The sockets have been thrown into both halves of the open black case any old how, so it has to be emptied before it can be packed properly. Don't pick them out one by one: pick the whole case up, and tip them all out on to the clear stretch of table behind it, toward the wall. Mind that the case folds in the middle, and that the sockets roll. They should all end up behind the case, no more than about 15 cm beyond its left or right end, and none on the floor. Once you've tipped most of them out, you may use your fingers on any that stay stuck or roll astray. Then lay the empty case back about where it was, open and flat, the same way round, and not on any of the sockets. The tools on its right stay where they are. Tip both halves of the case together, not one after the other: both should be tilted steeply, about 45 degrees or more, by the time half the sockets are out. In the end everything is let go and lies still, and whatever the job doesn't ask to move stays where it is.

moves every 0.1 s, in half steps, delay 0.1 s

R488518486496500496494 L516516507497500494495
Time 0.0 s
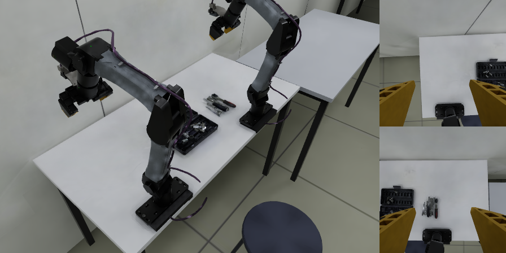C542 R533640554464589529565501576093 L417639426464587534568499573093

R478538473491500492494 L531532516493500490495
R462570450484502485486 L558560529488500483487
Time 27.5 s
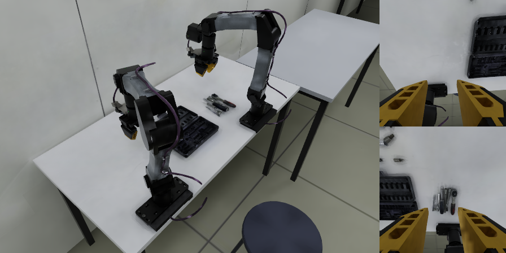C542 R518679535493600502566503575048 L455678433498600505570497572048

R511490511506502497500 L477494503504490510500
R511490511506502497500 L477496503506490511500
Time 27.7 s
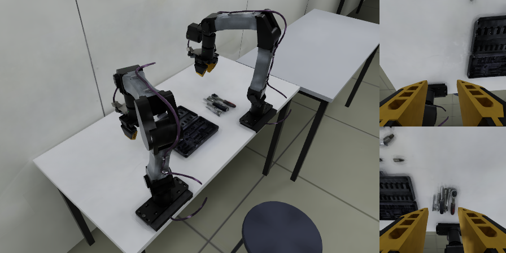C542 R518679535494600502566503575048 L455678433498600505570497572048

R511490511506504497500 L477496503506490511500
R511490511506504497500 L477496503504490510500
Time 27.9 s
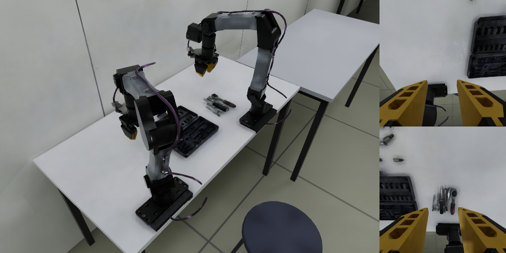C542 R518679535494600502566503575048 L455678433498600505570497572048

R511490511504504499500 L477496503504490510500
R511490511 L477496503504490510500
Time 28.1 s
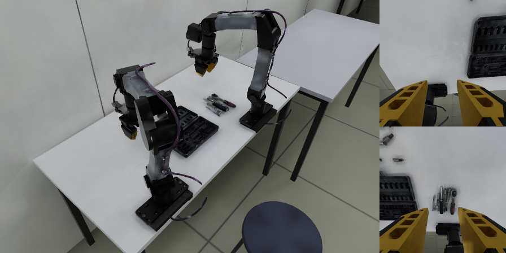C542 R518679536494600502566503575048 L455678433498600505570497572048

done
